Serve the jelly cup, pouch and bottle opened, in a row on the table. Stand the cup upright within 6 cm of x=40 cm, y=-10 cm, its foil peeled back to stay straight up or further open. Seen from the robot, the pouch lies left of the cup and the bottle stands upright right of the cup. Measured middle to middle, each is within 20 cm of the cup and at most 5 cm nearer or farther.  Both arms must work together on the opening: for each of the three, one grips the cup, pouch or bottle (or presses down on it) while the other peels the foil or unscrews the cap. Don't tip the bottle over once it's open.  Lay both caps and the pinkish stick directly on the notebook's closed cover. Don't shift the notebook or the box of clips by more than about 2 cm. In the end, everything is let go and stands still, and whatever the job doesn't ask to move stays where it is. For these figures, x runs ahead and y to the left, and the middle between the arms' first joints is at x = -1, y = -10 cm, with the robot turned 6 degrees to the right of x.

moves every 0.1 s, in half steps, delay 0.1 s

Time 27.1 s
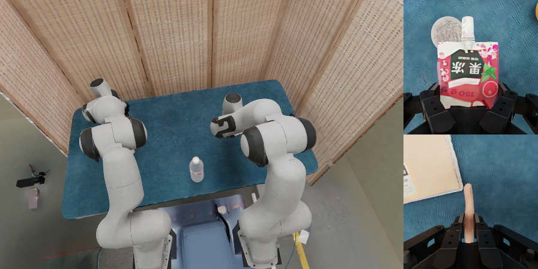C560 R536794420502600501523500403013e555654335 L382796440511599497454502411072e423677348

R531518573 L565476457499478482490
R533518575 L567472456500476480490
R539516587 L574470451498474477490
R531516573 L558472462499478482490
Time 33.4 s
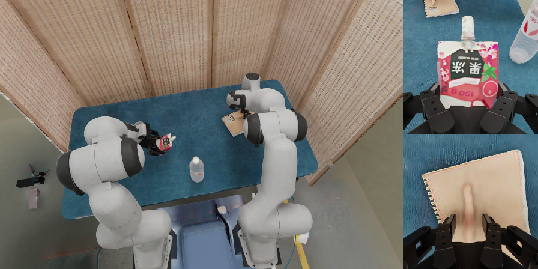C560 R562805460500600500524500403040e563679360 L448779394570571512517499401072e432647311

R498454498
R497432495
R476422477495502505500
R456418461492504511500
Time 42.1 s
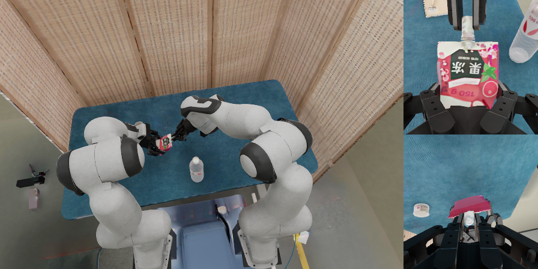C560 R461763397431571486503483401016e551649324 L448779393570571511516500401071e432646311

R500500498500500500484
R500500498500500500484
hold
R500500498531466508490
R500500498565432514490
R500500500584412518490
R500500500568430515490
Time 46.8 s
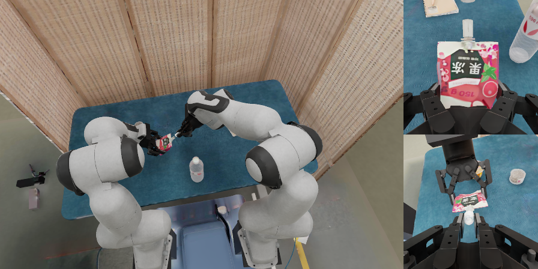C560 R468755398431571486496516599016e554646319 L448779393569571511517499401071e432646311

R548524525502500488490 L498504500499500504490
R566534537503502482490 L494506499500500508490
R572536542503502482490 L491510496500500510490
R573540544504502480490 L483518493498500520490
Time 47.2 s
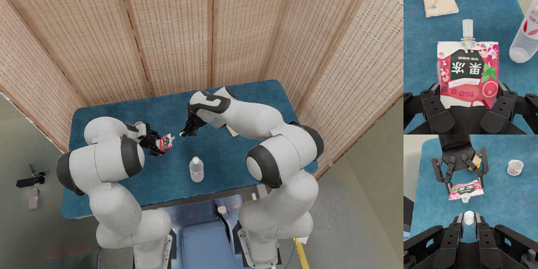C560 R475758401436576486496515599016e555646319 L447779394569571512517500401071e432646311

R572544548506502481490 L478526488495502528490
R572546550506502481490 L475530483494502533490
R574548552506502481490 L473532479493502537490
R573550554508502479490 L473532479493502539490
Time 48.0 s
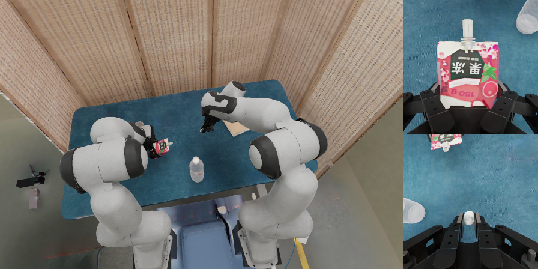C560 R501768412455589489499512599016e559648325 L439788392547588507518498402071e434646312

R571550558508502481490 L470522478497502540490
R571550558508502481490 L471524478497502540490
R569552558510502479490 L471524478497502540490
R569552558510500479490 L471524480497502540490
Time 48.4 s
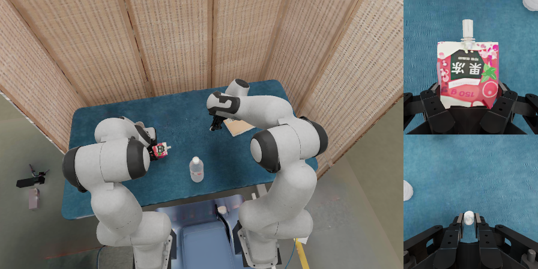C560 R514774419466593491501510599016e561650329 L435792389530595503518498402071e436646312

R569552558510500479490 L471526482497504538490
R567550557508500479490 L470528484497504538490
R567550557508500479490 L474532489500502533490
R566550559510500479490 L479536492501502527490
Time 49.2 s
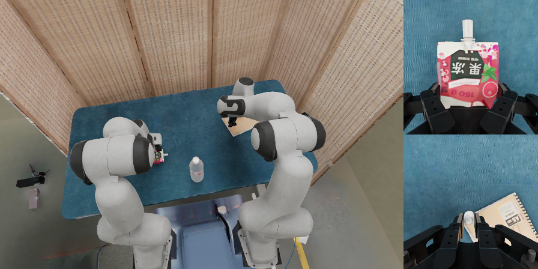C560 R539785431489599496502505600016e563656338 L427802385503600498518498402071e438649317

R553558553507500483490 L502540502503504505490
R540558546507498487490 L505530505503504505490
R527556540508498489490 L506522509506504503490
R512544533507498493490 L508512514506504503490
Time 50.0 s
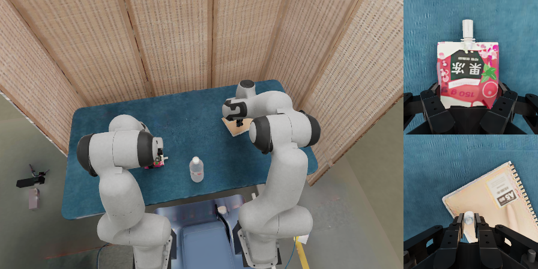C560 R551796438499600498503502600016e564663346 L426808384500600497518497402071e439652324

R495536515 L508500510
R495530515 L507500507
R495530515 L504502503
R493530515
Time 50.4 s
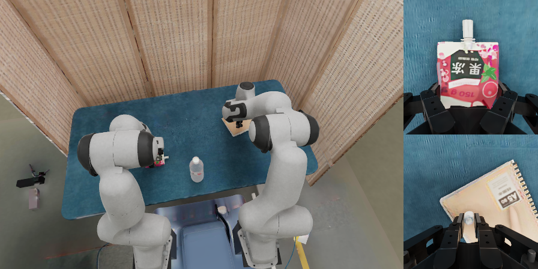C560 R551799438499600498503502600016e564664348 L427808386500600499517500401071e439653324

R493530515
R493526515
R493520515
R495516515
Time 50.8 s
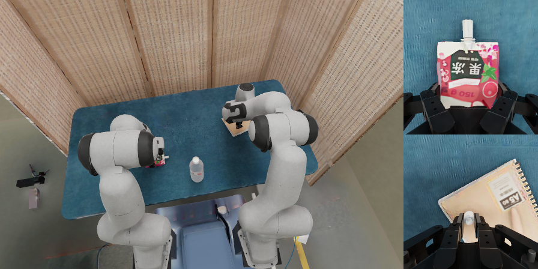C560 R551801438499600498503502600016e564665349 L427809386500600500517500401071e439653324

R495514515
R496512511
R497510507
R497506504
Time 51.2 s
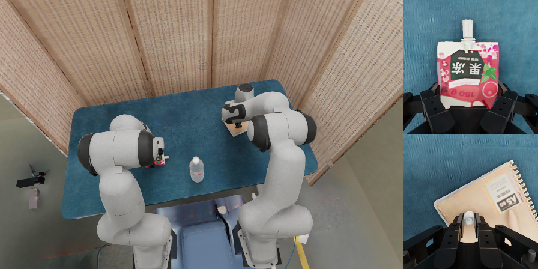C560 R550803440499600500502500600016e563666350 L427809386500600500517500401071e439653324

hold
hold
hold
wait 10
R500498498500500500524 L502498498500500500514
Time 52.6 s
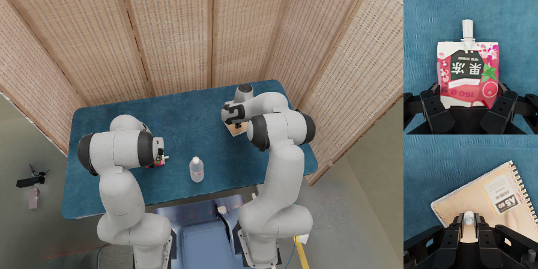C560 R550803440499600500502500600016e563667350 L427809386500600500517500401071e439653324

R500498498500500500524 L502498498500500500513
R500498498500500500524 L502498500500500500513
R500498498500500500515 L502498502500500500508
R500488498500500500505 L501486506
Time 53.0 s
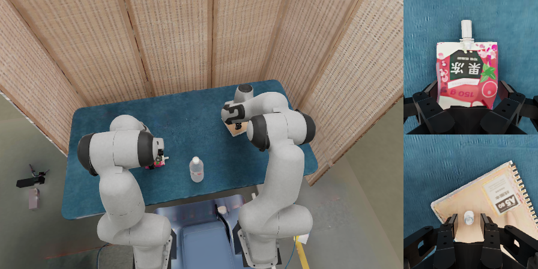C560 R550803440499600500502500600035e563667350 L427809385500600499517499401084e439653324

R500476498 L500476508
R500450498 L501452506
R499428494498502500500 L500430502
R493422482491508506484 L492414499501498494500
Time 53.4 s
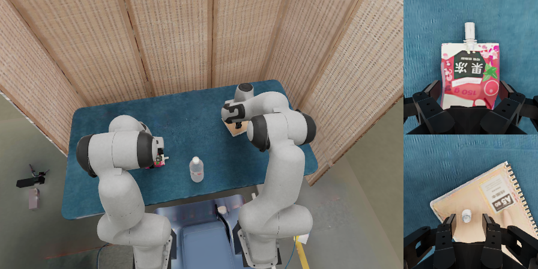C560 R550800441500600502502498600040e563665349 L427806386500600500517500401084e438651322

R485426471483512513484 L487406495505496487500
R475444461476520522488 L473410491509492475500
R468462455470526529500 L462416487514490466500
R462474454469528533500 L446434484518490459500
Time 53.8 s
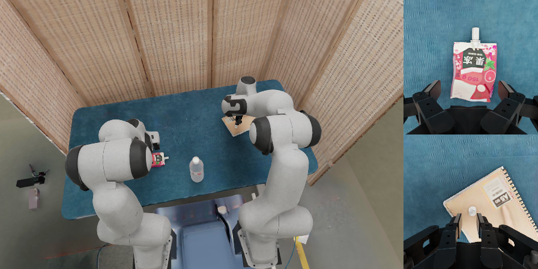C560 R549791439496600497507503600023e564661345 L426796387505600503521502402084e437647312

R459480456467528535500 L440450485520490457500
R457480457467528537500 L433470488521490455500
R454478461469528537500 L428482493523490453500
R454478465468530539500 L423488500523488453500
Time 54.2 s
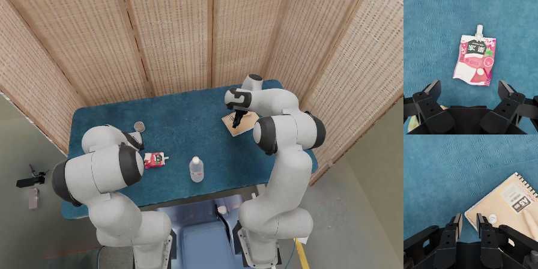C560 R543788431478596482523523595023e567660344 L416788383528595515532506405084e432644304

R454478465468530539500 L417490509525488454500
R452480465466532538500 L412496514525488454500
R451480466466532538500 L410502516525488454500
R449480468466532538500 L405506517525488456500
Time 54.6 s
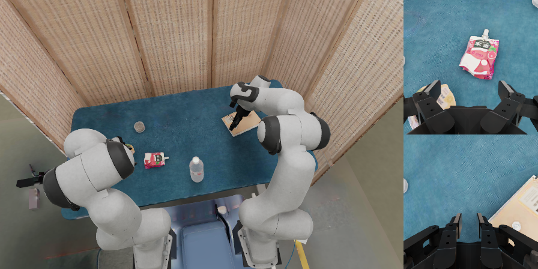C560 R538785425459587474532541586023e570661343 L405785381548583529542508410084e426645305

R449480468466532538500 L403510517523488455500
R449480468468532539500 L404516515523488455500
R451480466468532539500 L406520515523488455500
R452478465468532539500 L416540515525486456500
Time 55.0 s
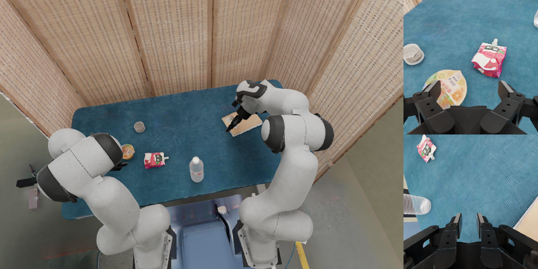C560 R533782420441574469536559572023e574662344 L393784381562565543552506415084e416650312

R452476463466532538500 L424558514524486458500
R452474463466532538500 L437576513524488458500
R452474463468532539500 L447586512522490459500
R452472463468532539500 L459578513518492467500
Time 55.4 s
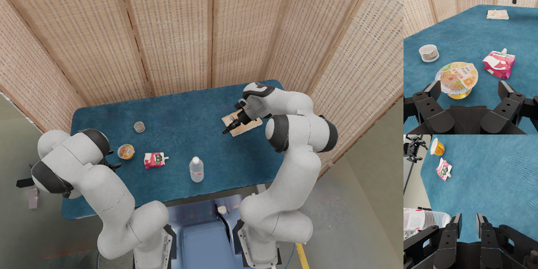C560 R527780414425558470536575556023e577662344 L384789381570544556562502421084e403661321

R454472463468532539500 L467568514517496475500
R454470463468532539500 L475544516513500484500
R456470465468534539500 L481524515510502492500
R456468465468534539500 L485512515507502497500
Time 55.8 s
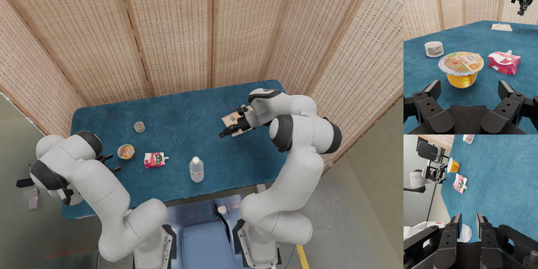C560 R521778408412541475530588538023e580662343 L381797381572532561565498424084e392672326

R458468466468534539500 L488504512506502499500
R459468468470532539500 L488504510
R462468473473530536500 L491504506
R471472482478526530500 L491508504
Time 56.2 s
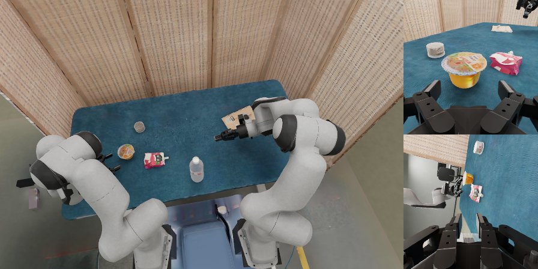C560 R516775402404523485520596519023e582662343 L380797382573530561565499424084e391674327

R476472487483522527500 L494508501
R479472492485520524500 L496508499
R481474494488518522500 L498504500
R482476497488516520500
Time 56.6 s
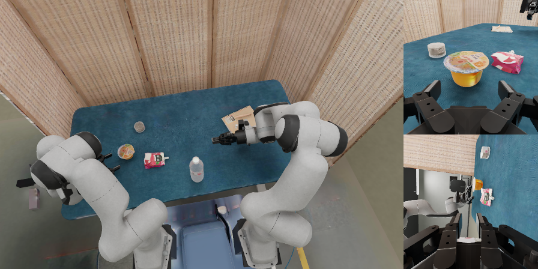C560 R512773398401512493512599508023e584663342 L379798382573529562564500423084e390676328

R486476499490514519500
R486476499490514519500
R486476501490516521500
R489478504493514517500
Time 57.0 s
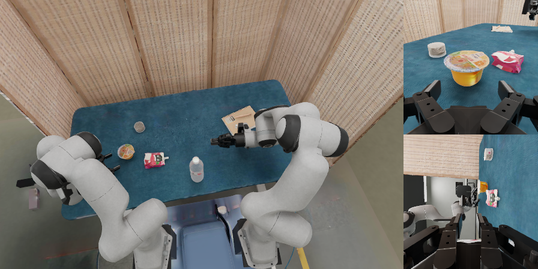C560 R510772396400507498507600502023e584663342 L379799382573529562564500423084e389676328

R493482507497510514500
R496482511500508512500
R497482514502506511500
R495482513502506511500
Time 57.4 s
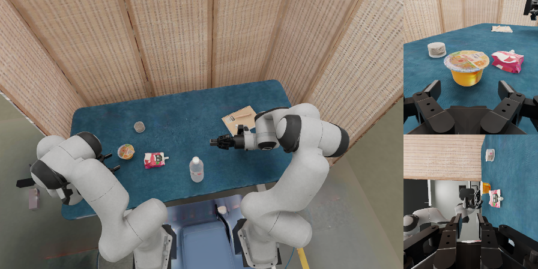C560 R510772395400504500504600499023e585663342 L379799382573529562564500423084e389676328

R495482513502506511500
R498486512502504509500
R499494508501504504500
R499498506
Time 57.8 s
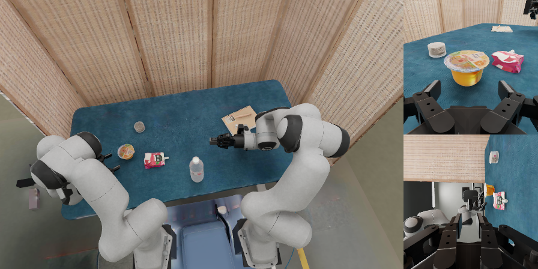C560 R509770396400501502501600499023e585663342 L379799382573529562564500423084e389676328

hold
hold
hold
L502500498
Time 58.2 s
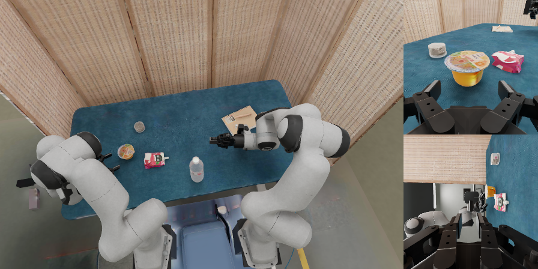C560 R509770397400500503500600499023e586663342 L379798383573529562564500423084e390676328

L502500498
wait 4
L506504509
L513506517
L526512533
L536518545
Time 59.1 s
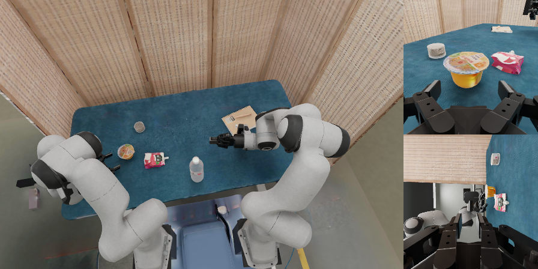C560 R509770397400500503500600500023e586663342 L380798383574529561564500423084e390676329

L531520540
L532524536
L527526531
L522526526
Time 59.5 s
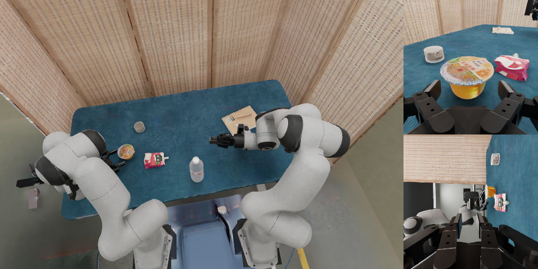C560 R509770397400500503500600500023e586663342 L386799389574528561564500423084e392676331

L520526524
L516524521
L517524519
L517526517
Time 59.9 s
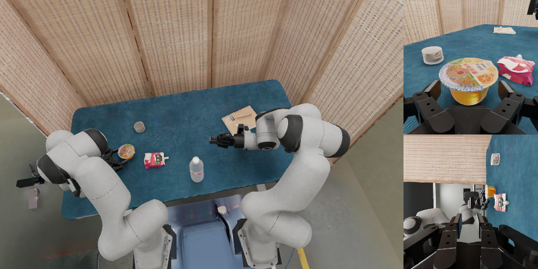C560 R509770397400500503500600500023e586663342 L389800392574528562564500423084e394676332

L515524517
L513524517
L513524519
L509524516
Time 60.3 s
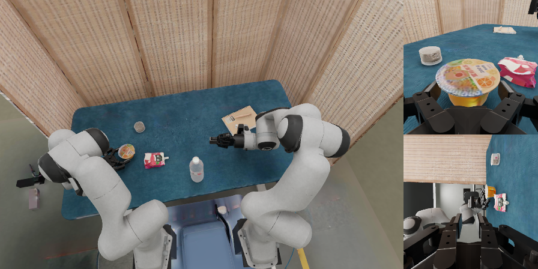C560 R509770397400500503500600500023e586663342 L391801393574528561564500423084e394676333

L506524513
L502522509
L501522506
L499520506
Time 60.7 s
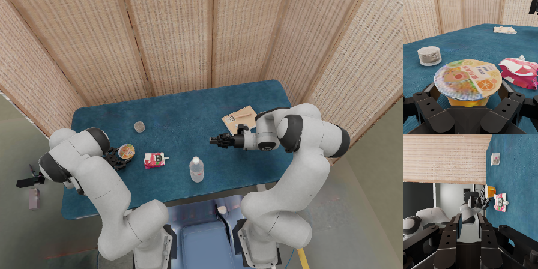C560 R509770397400500503500600500023e586663342 L392801394574528561564500423084e395676333

L499520506
L499518506
L499512506
L495508505
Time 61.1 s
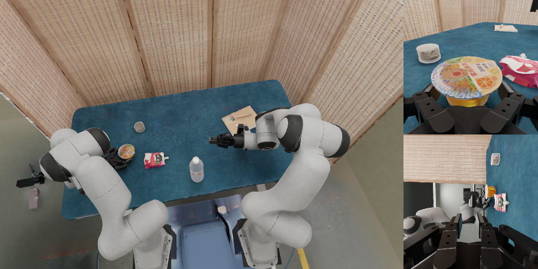C560 R509770397400500503500600500023e586663342 L393803395573529561564499423084e395677334

L493502505
L491500502
L494498501
hold
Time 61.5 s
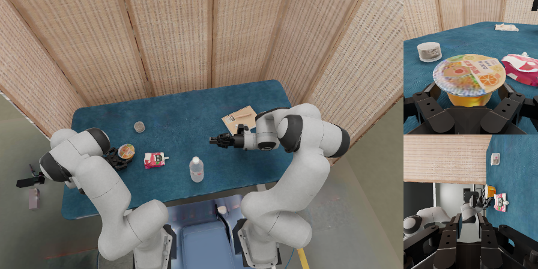C560 R509770397400500503500600500023e586663342 L392804395573529562565500424084e394678334

hold
L504498499
L504500499
L503500496
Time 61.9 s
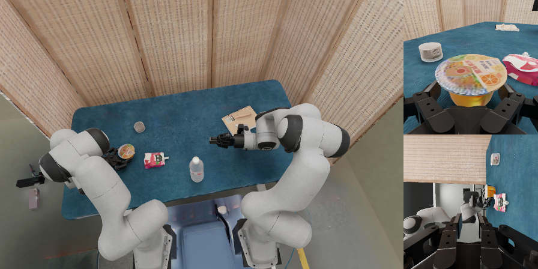C560 R509770397400500503500600500023e586663342 L392804395573529562565500424084e394678334

L503500496
hold
R502500500 L501498496500502500460
L500498498500502500460
L500498498500502500460
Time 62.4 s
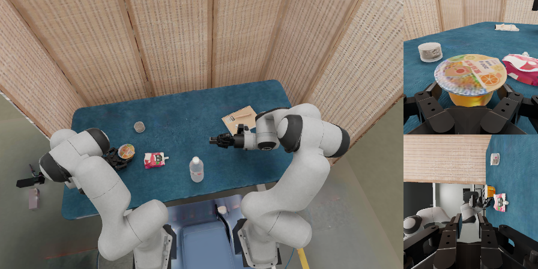C560 R509770397400500503500600500023e586663342 L392804396573529562565500424082e394678334

L500498498500502500460
L503500496498502500460
L503500496498502500460
L503490496498502500460
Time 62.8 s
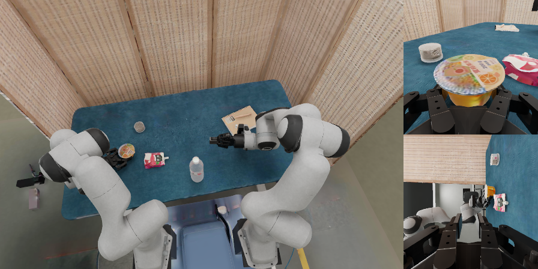C560 R509770397400501503500600500023e586663342 L392804396573529562565500424060e394678334

L503478496498502500460
L505452497
L506426499
L531412500
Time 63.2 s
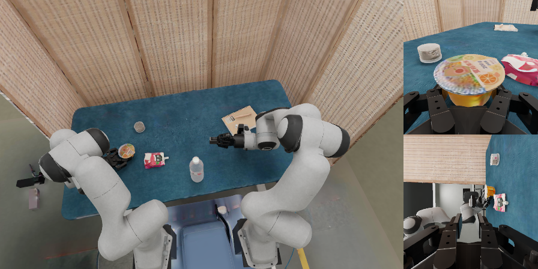C560 R509770397400501503500600500023e586663342 L392803395574529561564501423060e394677333

L557408500
L555426498
L574446498
L584462499496496499490
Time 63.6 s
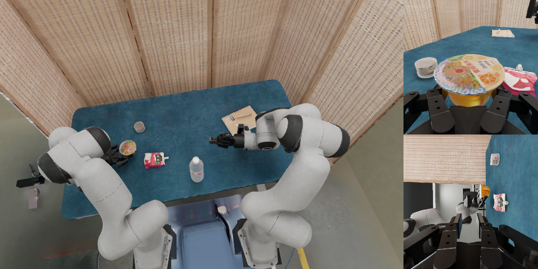C560 R509770397400501503500600500023e586663342 L397794396575528560562502422060e399670330

L595468502496494499490
L572472505496494499490
L574470506498492502490
L576468508500492502490
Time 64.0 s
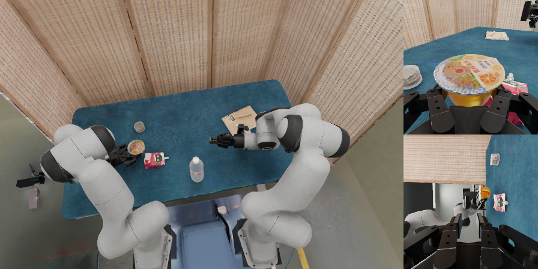C560 R509770397400501503500600500023e586663342 L409792395576529558561499421060e404666329

L586468508502492502490
L568470505502492502490
L572470505502492502490
L577470504502492502490
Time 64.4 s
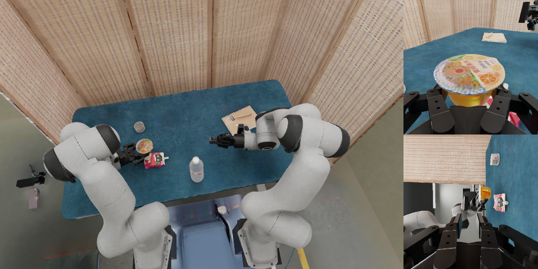C560 R509770397400501503500600500023e586663342 L421791396576529558561499421060e409662328

L586470506502492502490
L568472505502492502490
L571472503502492502490
L575470504502492502490
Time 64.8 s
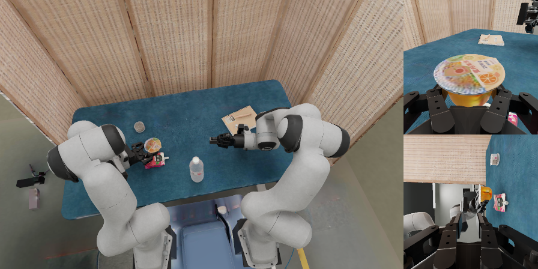C560 R509770397400501503500600500023e586663342 L432789397576529558561499421060e413659327

L585470504502492502490
L567472502500494502490
R491502496500502500500 L569472501500494502490
R481506494500506500500 L573472503502494502490
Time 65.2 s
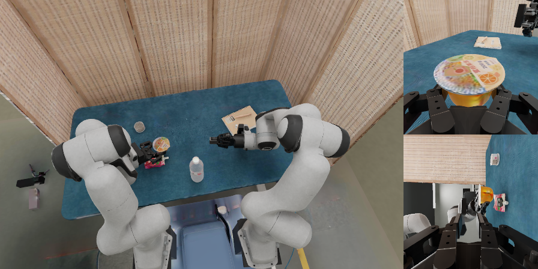C560 R509770397400501503500600500023e586663342 L444788397576529558561499421060e418657327

R471508491500508500500 L582472505502492502490
R473508491500508500500 L565476502502494502490
R468510488502510500500 L569474501500494502490
R465512489504512499500 L571474501500494502490
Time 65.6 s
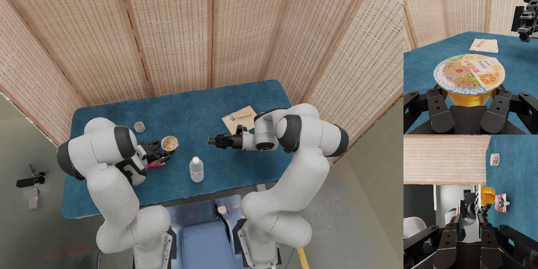C560 R507770397400500505500600498023e585663342 L455787398576529558561499421060e423655326

R463514489504514499500 L575474502502492502490
R444520485504520499500 L569474501502494502490
R430522483504524499500 L555476500502494502490
R426524480504522499500 L536478501500494502490
